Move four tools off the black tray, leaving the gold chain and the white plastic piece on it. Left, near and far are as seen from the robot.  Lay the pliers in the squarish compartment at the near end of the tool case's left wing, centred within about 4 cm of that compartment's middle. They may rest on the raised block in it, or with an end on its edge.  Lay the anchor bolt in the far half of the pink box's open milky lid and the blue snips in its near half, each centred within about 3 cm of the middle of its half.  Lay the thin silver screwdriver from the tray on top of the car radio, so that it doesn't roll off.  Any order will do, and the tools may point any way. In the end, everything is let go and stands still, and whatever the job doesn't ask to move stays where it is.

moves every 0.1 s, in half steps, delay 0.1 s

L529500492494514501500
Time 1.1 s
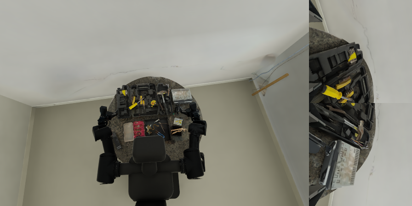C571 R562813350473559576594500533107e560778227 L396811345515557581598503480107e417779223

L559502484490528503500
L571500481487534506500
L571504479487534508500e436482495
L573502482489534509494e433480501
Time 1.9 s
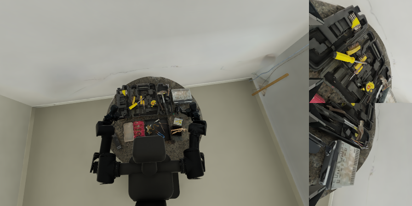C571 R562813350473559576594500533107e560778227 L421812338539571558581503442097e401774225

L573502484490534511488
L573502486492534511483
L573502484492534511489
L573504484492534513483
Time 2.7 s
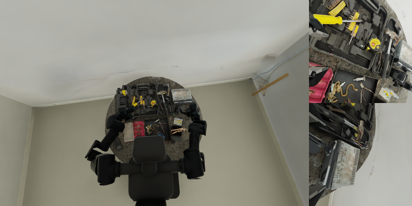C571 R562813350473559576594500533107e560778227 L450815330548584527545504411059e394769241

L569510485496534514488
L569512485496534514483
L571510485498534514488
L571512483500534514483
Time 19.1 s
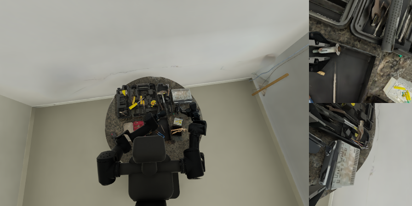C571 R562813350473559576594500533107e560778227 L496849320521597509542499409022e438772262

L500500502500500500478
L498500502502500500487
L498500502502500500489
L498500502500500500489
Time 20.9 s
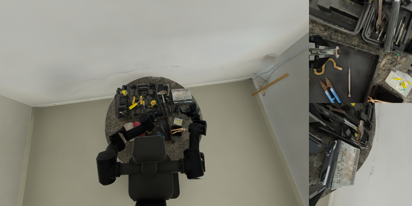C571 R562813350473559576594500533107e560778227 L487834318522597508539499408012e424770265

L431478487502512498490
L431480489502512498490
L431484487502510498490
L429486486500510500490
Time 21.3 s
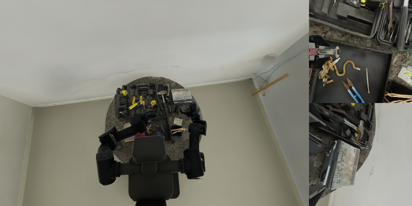C571 R562813350473559576594500533107e560778227 L474830316523597507532500405012e408767263

L428490482500510500490
L427490486500510498490e431484460
L428496482500510498490
L426500482500510498490
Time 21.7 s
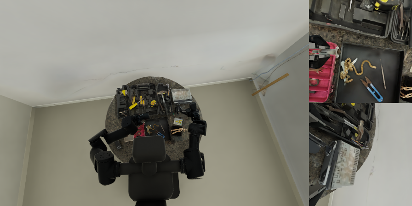C571 R562813350473559576594500533107e560778227 L460828313525597506524500403012e394763257

L426502480498510498490
L425504484500510500490
L427512484500510500490
L428516482500510500490
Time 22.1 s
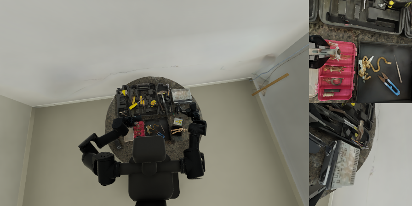C571 R562813350473559576594500533107e560778227 L446828310526596504516500401012e382758249

L427526484500508500490
L429536484498508500490
L455526488
L465530491500502502490
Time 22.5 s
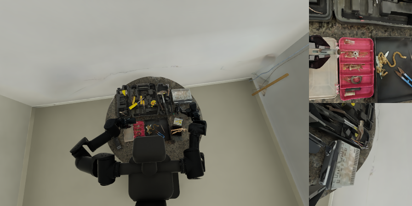C571 R562813350473559576594500533107e560778227 L433833307527596502509500400012e374752242

L474534495500506498490
L467540490
L478524495
L488520496
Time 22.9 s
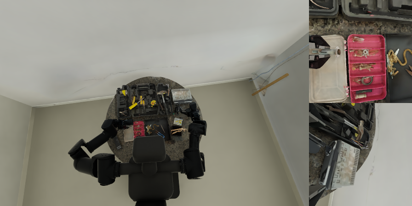C571 R562813350473559576594500533107e560778227 L428838306528596501506500400012e373751241

L494522499
L496526497
L499522496
L499518496
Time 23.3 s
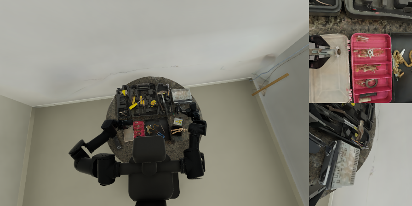C571 R562813350473559576594500533107e560778227 L427842306528596501506500400012e373752240

L497518496
L499518496
L499518496
L500512498500502500514
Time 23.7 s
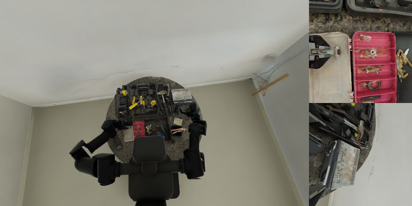C571 R562813350473559576594500533107e560778227 L426845306528596501506500400012e374753240

L500508498500502500513
L500504498500500500511
hold
hold
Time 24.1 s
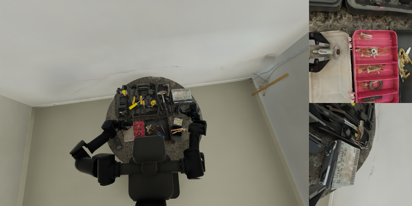C571 R562813350473559576594500533107e560778227 L426846306528596501506500400023e374753240

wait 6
L506474499
L514446498
L531436496500508502500
L543442494501514504500
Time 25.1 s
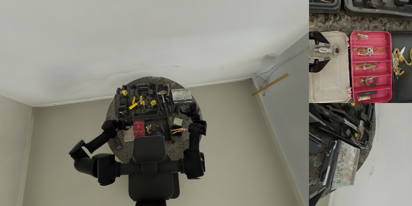C571 R562813350473559576594500533107e560778227 L428840305527596500506499400023e373752240

L558454492501518504500
L564462488501518504500
L570470489501518504505
L570476489501520506505
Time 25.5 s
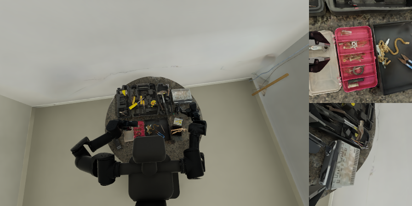C571 R562813350473559576594500533107e560778227 L438832303523597498495499400024e375753244

L572482488501520506505
L574484488501518504500
L575488486501518504500
L573490486501520504500
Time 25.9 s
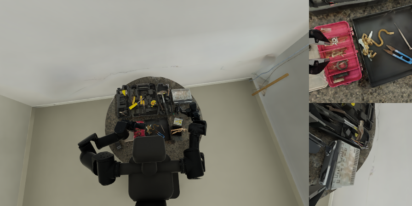C571 R562813350473559576594500533107e560778227 L451829300518598496483499401029e382757251

L573494486501520506505
L568496489503518506505
L568500487503518506505e554522532
L568502487501518506500e557520530
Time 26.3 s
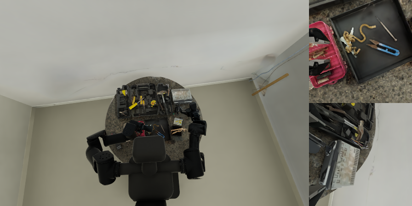C571 R562813350473559576594500533107e560778227 L465828297513599496470500404033e391761259

L571506485501518506500
L566506489503518506500
L566508487503518506500
L566508487503518506500
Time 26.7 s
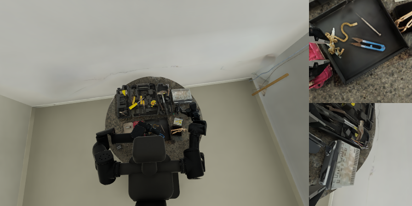C571 R562813350473559576594500533107e560778227 L479830294508600496459500409035e403764264

L566510487503518506500
L564512488503516506500
L537508495501510504500
L533508496501510504500e534494521
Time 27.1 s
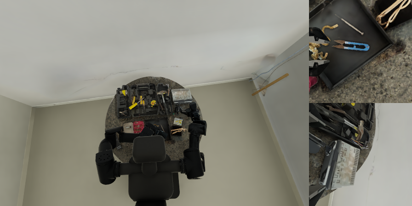C571 R562813350473559576594500533107e560778227 L491832292504600497449499414035e415766269

L535510497503510504500e538492521
L541508495503512504500
L521506497502506502500
L514508498502504502500
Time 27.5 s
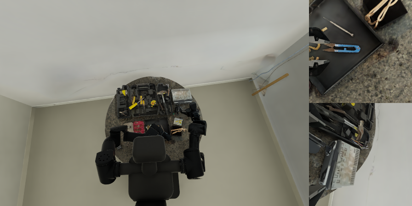C571 R562813350473559576594500533107e560778227 L498833290502600498444499417035e422765272

L514512498
L517512496502504502500
L513512496
L513510496500504500500
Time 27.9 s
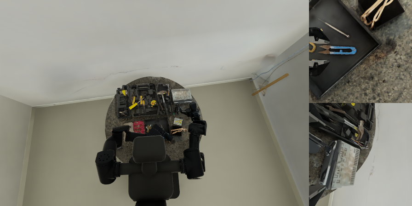C571 R562813350473559576594500533107e560778227 L501835290500600499443500418035e426766272

L511510495
L511510495500504502500
L508508497
L504504497
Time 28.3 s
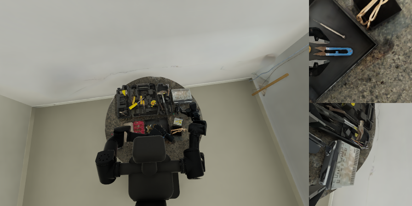C571 R562813350473559576594500533107e560778227 L504837290500600500441500419035e428766271

hold
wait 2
L500524498
L502548498
L499552496
